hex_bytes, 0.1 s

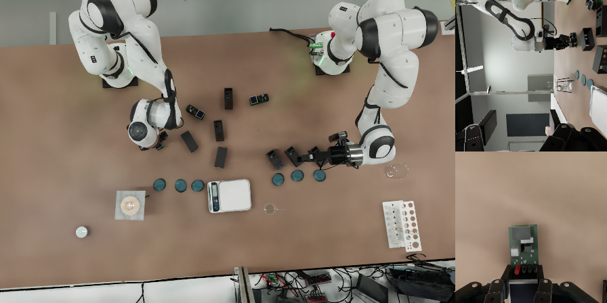R -329 1487 201, -2 100 1, 85 1 53, 35. L 291 1237 107, -100 0 -10, 0 100 0, 68. Camera 1525, 0 99 11, 100 0 0

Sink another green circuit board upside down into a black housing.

79F8137698027CD7A5FFE80080080080080080037D
